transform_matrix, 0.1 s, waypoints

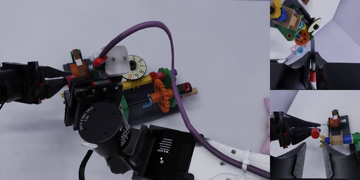R 246 95 237, 85 45 -25, 35 -87 -35, 32. L 301 133 201, 59 -50 -64, 74 2 67, 7. Camera 3 12 706, 47 -5 -88, -1 -100 5
right matrix: 0.380 0.354 0.855 0.246 -0.211 -0.866 0.452 0.095 0.901 -0.353 -0.254 0.237; gripper: 0.032
left matrix: 0.316 0.744 0.588 0.301 0.868 0.024 -0.496 0.133 -0.384 0.667 -0.639 0.201; gripper: 0.007

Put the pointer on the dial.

right matrix: 0.375 0.330 0.866 0.260 -0.237 -0.869 0.434 0.097 0.896 -0.368 -0.248 0.240
left matrix: 0.310 0.743 0.593 0.300 0.873 0.023 -0.486 0.133 -0.375 0.669 -0.642 0.202; gripper: 0.000
